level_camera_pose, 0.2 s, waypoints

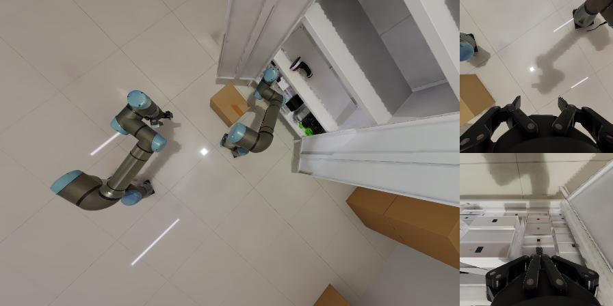R 553 935 619, 53 70 48, -68 0 74, 0. L -269 902 218, 0 100 0, -99 0 -16, 88. Camera 1301, 19 98 0, 98 -19 0
R638734405553570548432500574000 L433726304500600500401500484088

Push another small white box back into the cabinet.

R635735402553570549432500573000 L433725304500600500401500484088
